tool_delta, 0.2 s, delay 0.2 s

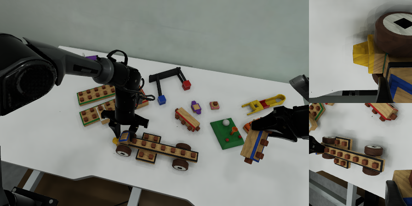R 262 418 219, -59 77 27, 78 62 -8, 31. L -95 565 268, -9 94 -34, 97 0 -24, 38. Camera 643, 0 82 57, 100 0 0

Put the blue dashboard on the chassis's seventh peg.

R500500500500500500469 L500500501499501500499
